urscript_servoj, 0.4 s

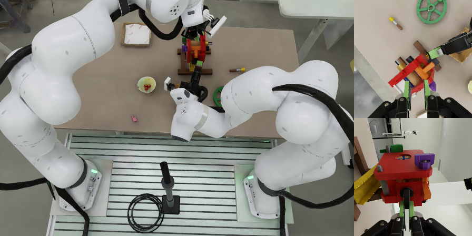R joints 9 9 55 -146 -107 90 67, 434 -97 143, 98 -21 1, -2 -5 100, 9. L joints -38 10 -7 -91 -4 115 83, 472 -81 279, 10 -24 -97, -81 55 -22, 26. Camera -204 -17 1076, 38 0 -92, 4 -100 1
servoj([0.1490, 0.1505, 0.9616, -2.5560, -1.8608, 1.5737, 1.1647]) # right
rq_move(230) # right
servoj([-0.6600, 0.1695, -0.1297, -1.5797, -0.0689, 2.0037, 1.4460]) # left
rq_move(178) # left

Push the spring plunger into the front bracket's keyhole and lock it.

servoj([0.1214, 0.0798, 0.9677, -2.5577, -1.8150, 1.7096, 1.3963]) # right
rq_move(255) # right
rq_move(179) # left
